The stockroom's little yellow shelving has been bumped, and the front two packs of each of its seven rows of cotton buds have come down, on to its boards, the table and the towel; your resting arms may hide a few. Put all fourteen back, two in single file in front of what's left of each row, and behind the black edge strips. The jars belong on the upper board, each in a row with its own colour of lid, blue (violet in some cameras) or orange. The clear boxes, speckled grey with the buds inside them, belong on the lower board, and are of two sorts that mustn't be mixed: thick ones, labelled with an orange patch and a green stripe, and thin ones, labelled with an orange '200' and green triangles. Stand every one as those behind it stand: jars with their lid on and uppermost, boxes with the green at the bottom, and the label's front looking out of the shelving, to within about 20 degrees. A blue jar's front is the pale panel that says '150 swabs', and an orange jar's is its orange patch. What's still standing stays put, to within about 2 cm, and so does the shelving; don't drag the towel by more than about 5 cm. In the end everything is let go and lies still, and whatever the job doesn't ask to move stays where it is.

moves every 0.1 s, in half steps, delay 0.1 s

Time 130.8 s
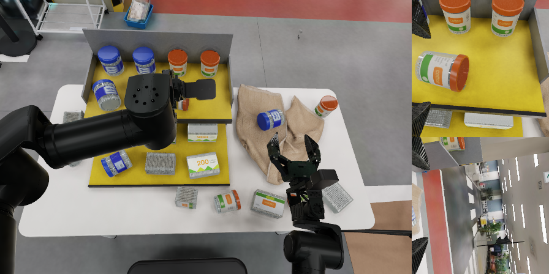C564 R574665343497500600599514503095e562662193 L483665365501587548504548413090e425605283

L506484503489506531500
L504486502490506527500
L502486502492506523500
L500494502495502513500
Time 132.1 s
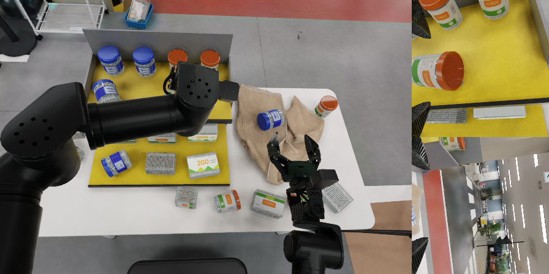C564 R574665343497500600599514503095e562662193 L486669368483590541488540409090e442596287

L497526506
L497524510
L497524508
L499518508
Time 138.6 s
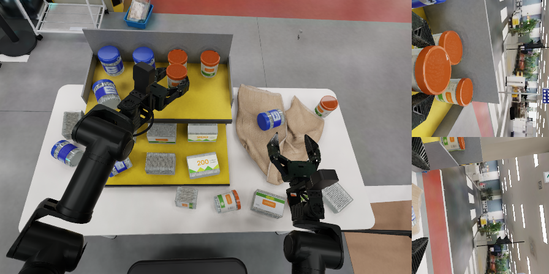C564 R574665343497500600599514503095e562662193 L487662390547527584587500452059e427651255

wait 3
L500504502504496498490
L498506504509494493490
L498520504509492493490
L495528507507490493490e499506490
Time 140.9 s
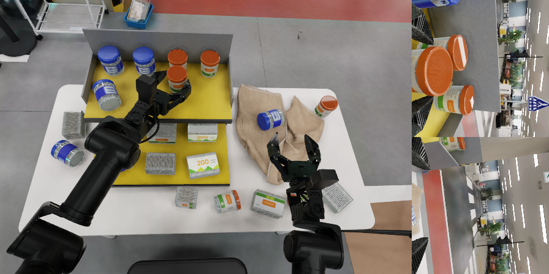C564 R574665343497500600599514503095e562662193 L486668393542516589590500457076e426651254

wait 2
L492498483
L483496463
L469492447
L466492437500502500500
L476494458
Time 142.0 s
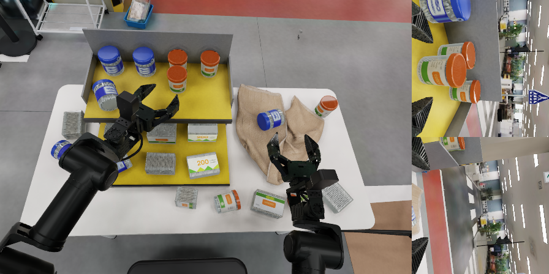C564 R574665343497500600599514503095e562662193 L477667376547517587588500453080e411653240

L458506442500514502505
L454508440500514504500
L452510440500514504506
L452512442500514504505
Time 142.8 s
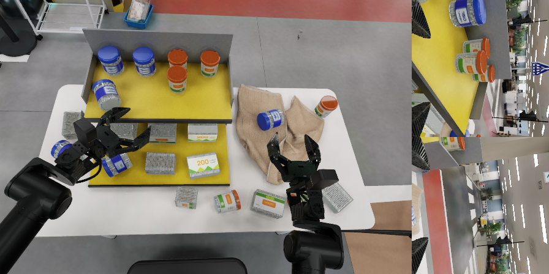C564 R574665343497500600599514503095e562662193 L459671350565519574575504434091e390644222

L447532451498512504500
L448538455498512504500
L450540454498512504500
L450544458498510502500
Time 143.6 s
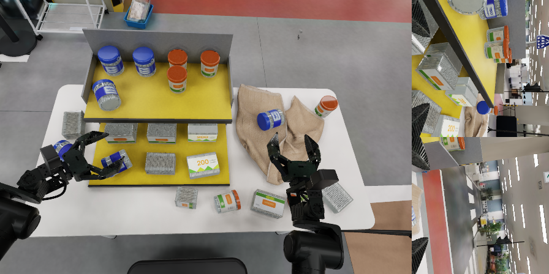C564 R574665343497500600599514503095e562662193 L441686332576523560561506421093e385640214

L455552466498508502500
L461550467498508502500
L466542475498506502500
L472532480500506502500
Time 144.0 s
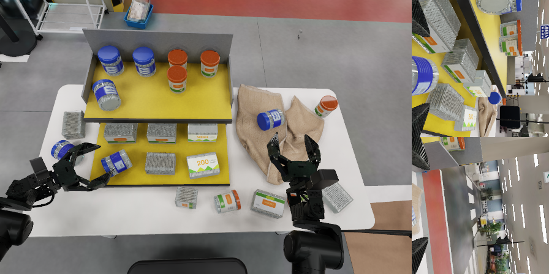C564 R574665343497500600599514503095e562662193 L434695326579524556556506417093e386642214

L478524484
L487514493
L491512495500502502500
L491512493
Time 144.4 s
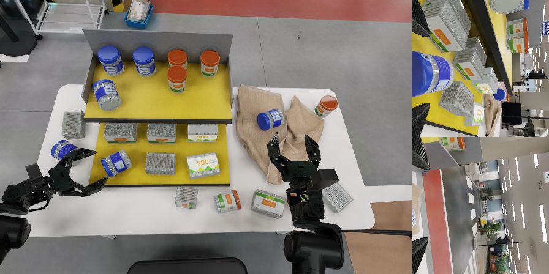C564 R574665343497500600599514503095e562662193 L430700323581525553554507416093e388643215

L489510493500502502500
L491510493
L491508495500504500500
L493510495
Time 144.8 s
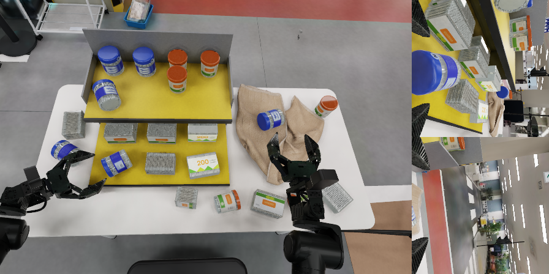C564 R574665343497500600599514503095e562662193 L428702321582526552552507415093e388644216

L492508497
L496504496
hold
hold
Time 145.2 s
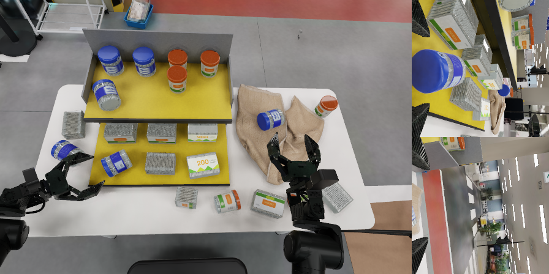C564 R574665343497500600599514503095e562662193 L427703320582526552552507415093e390645217

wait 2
L515504507500502500500
L527510514502502502500
L534512519
L528508518
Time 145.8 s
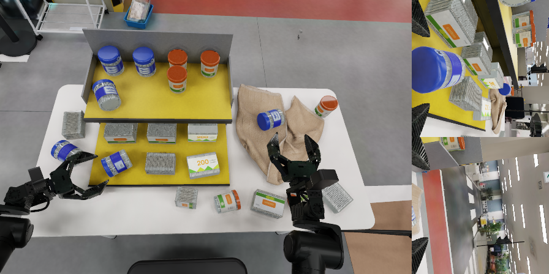C564 R574665343497500600599514503095e562662193 L431705322582526551551508414093e391646218

L519506514
L515504513
L513504511
L513504509
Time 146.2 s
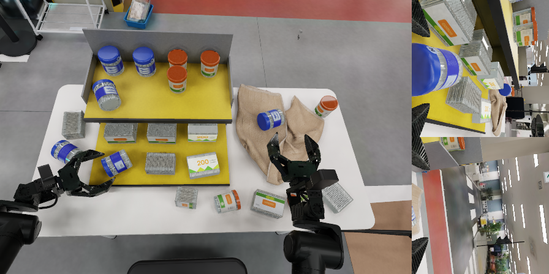C564 R574665343497500600599514503095e562662193 L435706324582526551551508414093e393647220

L511504507
L509504507
L509502509
L507502507500500500460
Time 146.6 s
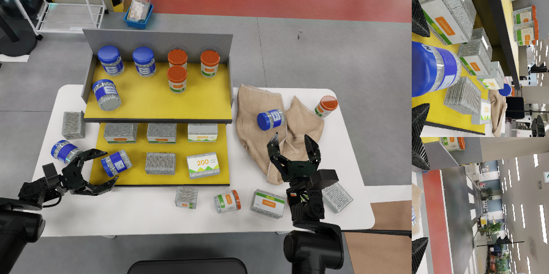C564 R574665343497500600599514503095e562662193 L437707325582526551551508414093e394648221

L505500506500500500460
L502502502500500500460
L502500502500502500460
L500500500500502500460
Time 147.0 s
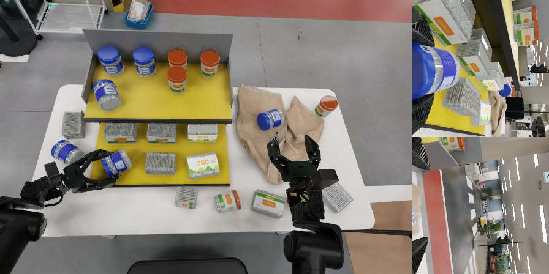C564 R574665343497500600599514503095e562662193 L438707326582526551551508414069e394648222

L500500500500500500460
L500500500500500500460
hold
hold
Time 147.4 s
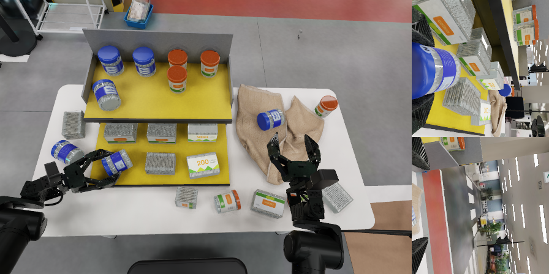C564 R574665343497500600599514503095e562662193 L438707326582526550550508414069e394648222

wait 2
L500480500
L500458502
L496446496501504508490
L491446491499506516490
L487462485496512524490
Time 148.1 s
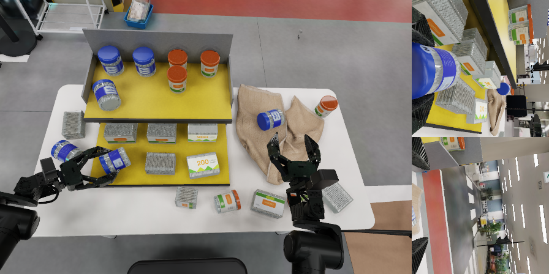C564 R574665343497500600599514503095e562662193 L437700326582530549549509413069e388643219

L488480479493516531490
L486492477493516535490
L488496475495516535490
L488500475493516535490
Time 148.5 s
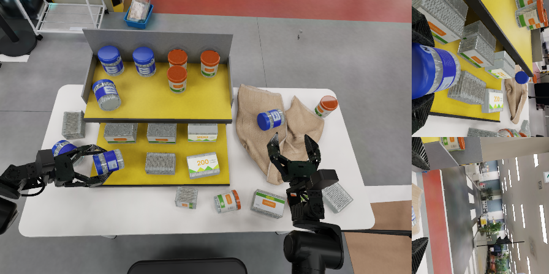C564 R574665343497500600599514503095e562662193 L433697322577550539537514408069e378631218

L488500475493514535490
L488498475495514535490
L487500473493516537490
L487500473493516535490
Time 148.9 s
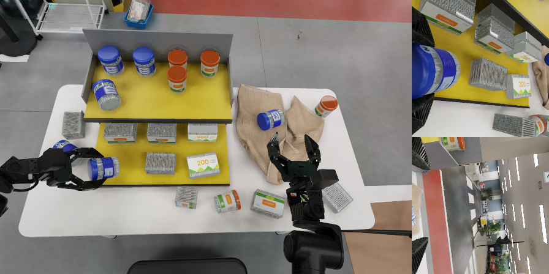C564 R574665343497500600599514503095e562662193 L429699315563573527522516404069e373619219

L487496473495514535490
L485500469495514535490
L489498467495516535490
L487498467493514535490
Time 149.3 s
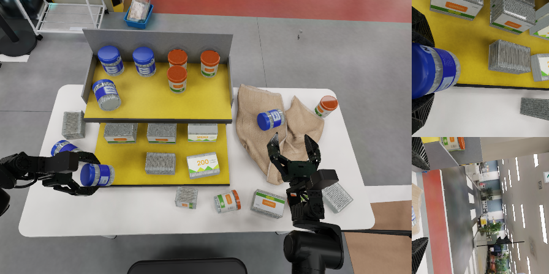C564 R574665343497500600599514503095e562662193 L425700309544588518509516402069e371613220

L489498467495514535490
L489500465495514535490
L488502461495514535490
L488504459495514535490
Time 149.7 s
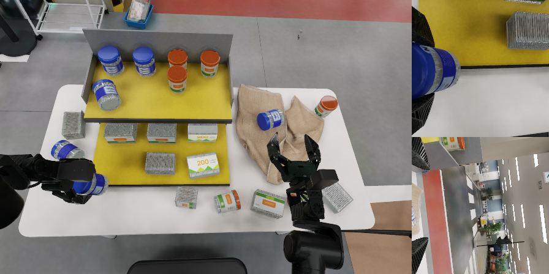C564 R574665343497500600599514503095e562662193 L420701303523597511498512401069e370612222

L488506457495514535490
L488506453495514535490
L488506455497512530490
L499506468498508518490
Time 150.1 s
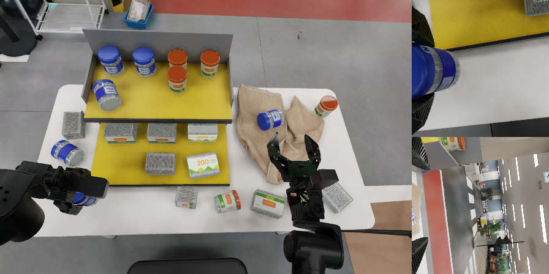C564 R574665343497500600599514503095e562662193 L415702294497600507486507401069e371615223

L497506472497506514490
L492504477497506516490
L494504476497506514490
L498502480499506510490
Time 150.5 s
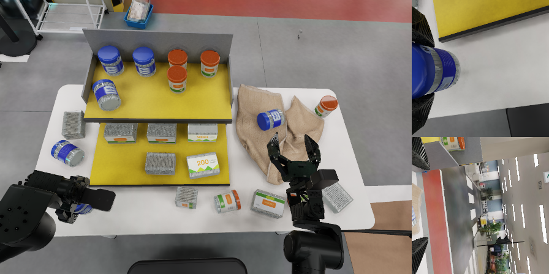C564 R574665343497500600599514503095e562662193 L413703288483598506481503402069e372617223

L501500488498504504490
L499502490498502504490
L493500491501502508490
L497502486499504508490
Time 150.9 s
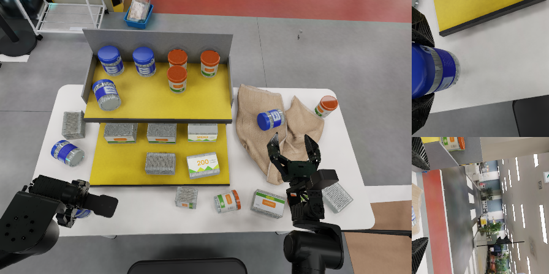C564 R574665343497500600599514503095e562662193 L411703286478597506479501402069e373618223

L499502486499504508490
L499502490501504506490
L501502494
hold
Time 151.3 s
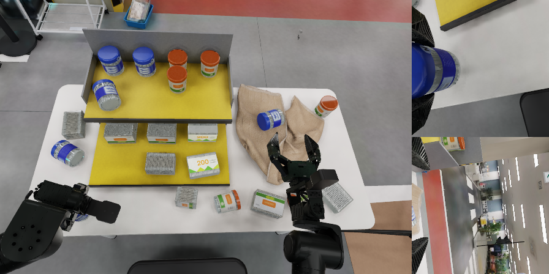C564 R574665343497500600599514503095e562662193 L411703284475597506477500403069e373619223

hold
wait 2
L505510506500500500490
L507518511498498502490
L507520509
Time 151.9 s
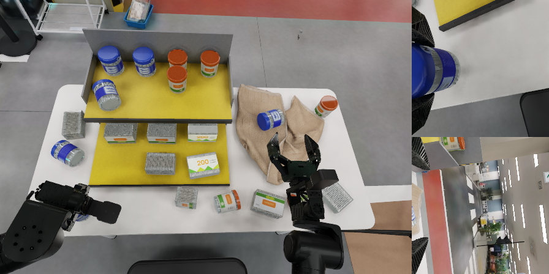C564 R574665343497500600599514503095e562662193 L411704284474596506477500403069e374620224

L503518510
L501516508
L501514508
L501512508
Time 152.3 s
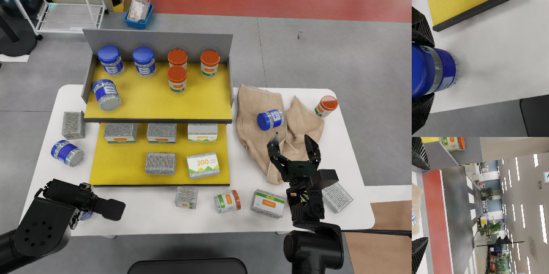C564 R574665343497500600599514503095e562662193 L412708286474596505477499403069e376624225

L499510508
L499512506e501496510
L500508504500500500514e499494510
L498502504500500500511
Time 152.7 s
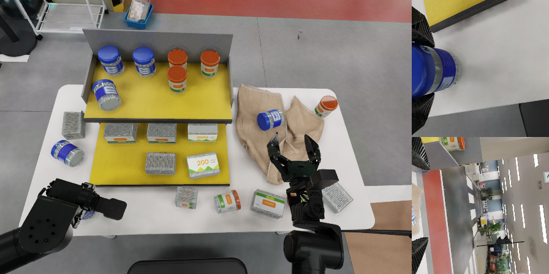C564 R574665343497500600599514503095e562662193 L412710287474596505477499403069e376624226

L498500504500500500510
L496500502
hold
hold
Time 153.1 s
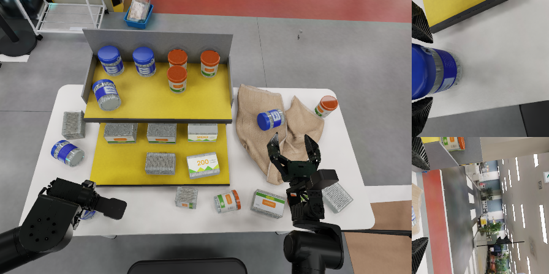C564 R574665343497500600599514503095e562662193 L412710287474596505477499403079e376624227

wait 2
L506480499
L512460497
L520434502
L522418502
L518424518497500484506
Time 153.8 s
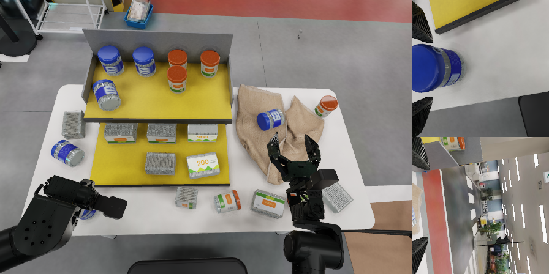C564 R574665343497500600599514503095e562662193 L414702286473596503477497403079e375621227

L513440531487502469506
L492460547489500467509
L482482546491498467506
L475498532489498467508e485458489
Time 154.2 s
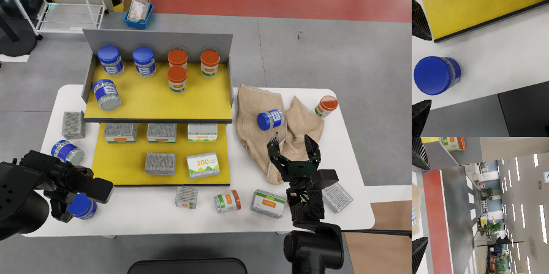C564 R574665343497500600599514503095e562662193 L417693290498600492474492404088e371612227

L472504525489496465505
L469508517491496465500
L469510513491496465500
L468514503491496465500
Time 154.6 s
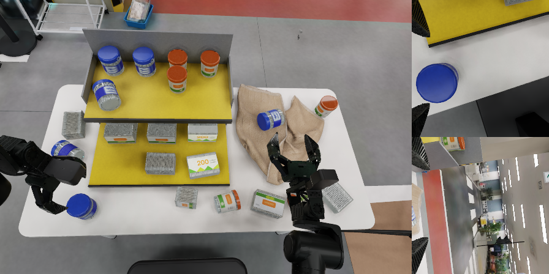C564 R574665343497500600599514503095e562662193 L413694293525596484472491404093e370607226

L470516499495494464500
L471520493495494462500
L473522488495494464500
L481518492496494480500
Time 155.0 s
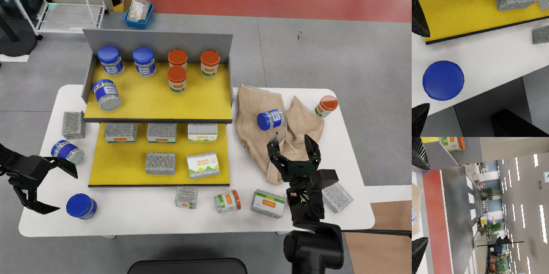C564 R574665343497500600599514503094e562662193 L409696292550585482473495404093e370609225

L487516489499496484500
L497512488498498482500
L491518487497496484500
L495514490499498486500
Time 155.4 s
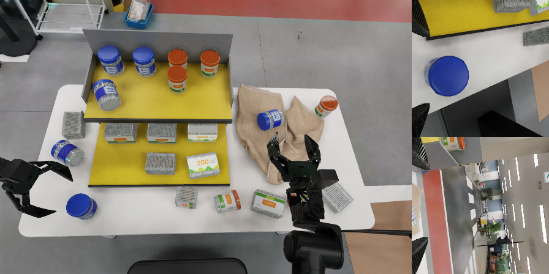C564 R574665343497500600599514503094e562662193 L407698291560578482474498403093e372614226

L493514489499498486500
L495512488499496486500
L495514488499496486500
L497510492499498492500
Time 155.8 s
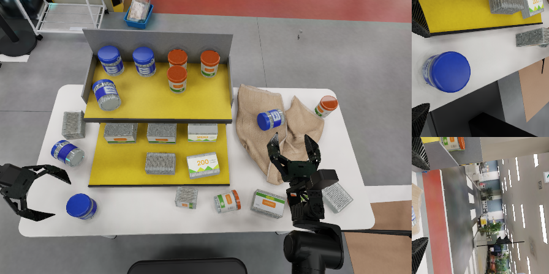C564 R574665343497500600599514503094e562662193 L406700289567572483476500403093e373618227

L500506498
hold
hold
L512510499
L524522496500498500500
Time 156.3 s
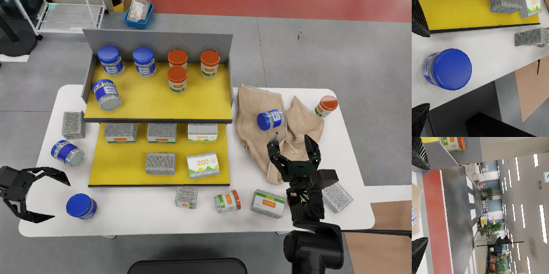C564 R574665343497500600599514503094e562662193 L406701288569571484477500403093e374620227

L533530491
L533532487498498500500
L523522490
L517518488
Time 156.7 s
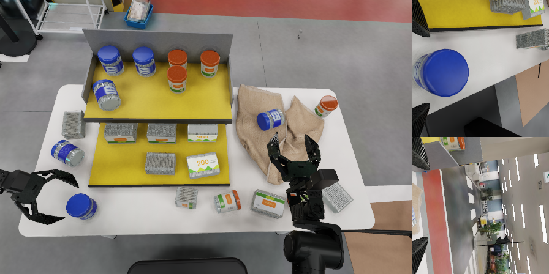C564 R574665343497500600599514503094e562662193 L411706288569571485479501402093e374620226

L517520492
L519520492
L517516492
L513514493
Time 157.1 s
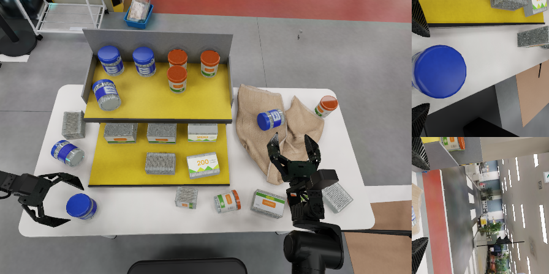C564 R574665343497500600599514503094e562662193 L414709287569571485479500402093e375622226

L513514493
L512510495
L512510495
L512510495
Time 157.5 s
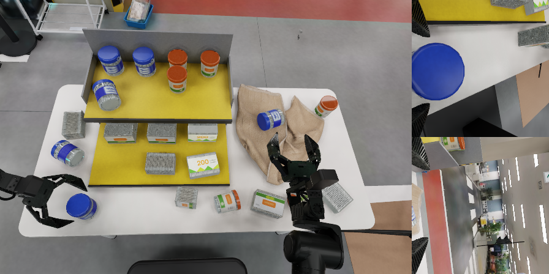C564 R574665343497500600599514503094e562662193 L416711286569571485479500402093e375622226

L509510493500502500460
L506506495500502500460
L504504498498500500460
L502504498498500500460
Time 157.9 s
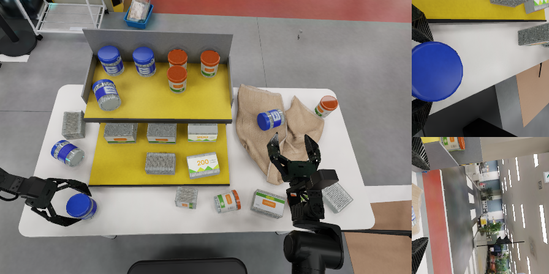C564 R574665343497500600599514503094e562662193 L417712286569571485478500402067e375623226

L502504496500500500460
L502504496500500500460
L500504496498500500460
L500502496
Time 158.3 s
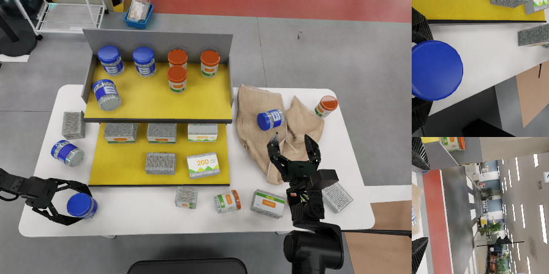C564 R574665343497500600599514503094e562662193 L417712286569571485478501402067e375623226

L500502496
L500502496
L500502496
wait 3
L500482498
L500460498
L510436519504494498490
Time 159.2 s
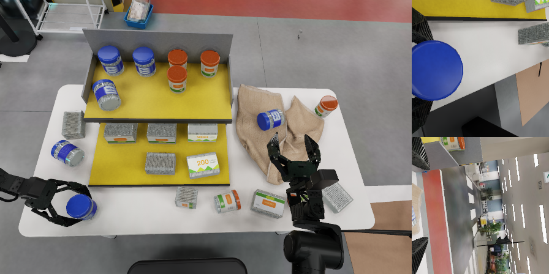C564 R574665343497500600599514503094e562662193 L417711285568571484479498402067e374621225

L518424541506486497490
L530426564506476495490
L539432579507468493490
L541442579507468493490
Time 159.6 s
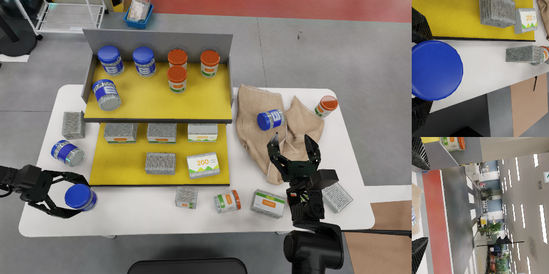C564 R574665343497500600599514503094e562662193 L422698295572570497496500400067e370612223

L537448571505472493490
L529456558506478495490
L530456560508476495490
L532454567508472495490
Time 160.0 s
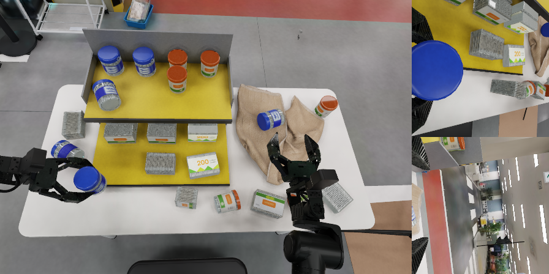C564 R574665343497500600599514503094e562662193 L427692304573568510513501401067e369609222

L529458558506478495490
L529456558506478495490
L532454567508472495490
L531456557508478495490
